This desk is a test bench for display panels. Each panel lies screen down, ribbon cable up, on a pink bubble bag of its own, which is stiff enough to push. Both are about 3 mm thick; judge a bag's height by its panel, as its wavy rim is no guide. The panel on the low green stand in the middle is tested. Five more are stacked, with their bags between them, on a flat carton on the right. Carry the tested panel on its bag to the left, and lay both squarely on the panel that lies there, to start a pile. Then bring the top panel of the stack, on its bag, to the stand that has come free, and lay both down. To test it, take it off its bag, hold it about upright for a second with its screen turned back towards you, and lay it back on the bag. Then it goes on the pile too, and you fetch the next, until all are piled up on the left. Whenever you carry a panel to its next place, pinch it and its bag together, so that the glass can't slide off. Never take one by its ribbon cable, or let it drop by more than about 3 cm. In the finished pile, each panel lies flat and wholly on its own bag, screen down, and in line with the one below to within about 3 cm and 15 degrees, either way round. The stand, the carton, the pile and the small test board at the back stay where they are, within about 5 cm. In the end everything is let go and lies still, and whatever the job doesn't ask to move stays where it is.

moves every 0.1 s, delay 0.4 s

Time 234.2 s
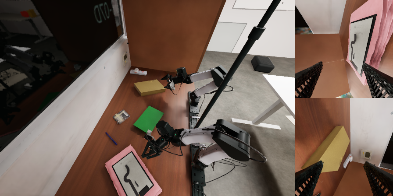C546 R535674459412543520460410517089 L494675300422531445524595519088

hold
hold
hold
hold
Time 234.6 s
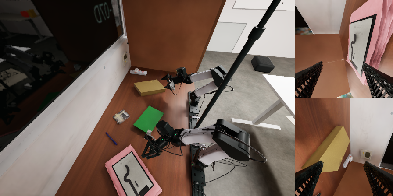C546 R535674459412543520460410517089 L494675300422531446524595518088

hold
hold
hold
hold
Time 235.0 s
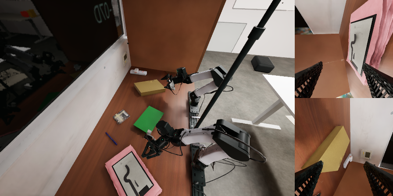C546 R535674459412543520460410517089 L494675300422531446524595518088

done
